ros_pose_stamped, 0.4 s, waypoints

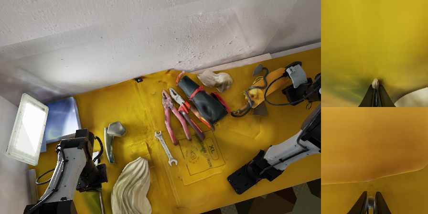R 169 -600 30, 44 -7 -89, -8 -100 4, 9. L 245 181 16, -40 13 -91, -30 -95 -1, 5. Camera 106 14 950, 28 -18 -94, -54 -84 0
right_pose: {position: {x: 0.1695, y: -0.5998, z: 0.0296}, orientation: {x: 0.972, y: -0.037, z: 0.230, w: 0.027}}
right_gripper: {position: 0.0091}
left_pose: {position: {x: 0.2449, y: 0.1805, z: 0.0163}, orientation: {x: -0.965, y: 0.149, z: 0.211, w: 0.035}}
left_gripper: {position: 0.0051}

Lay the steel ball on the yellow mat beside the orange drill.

right_pose: {position: {x: 0.1659, y: -0.5922, z: 0.0052}, orientation: {x: 0.975, y: -0.044, z: 0.220, w: 0.011}}
right_gripper: {position: 0.0000}
left_pose: {position: {x: 0.2451, y: 0.1804, z: 0.0162}, orientation: {x: -0.965, y: 0.149, z: 0.211, w: 0.035}}
left_gripper: {position: 0.0000}
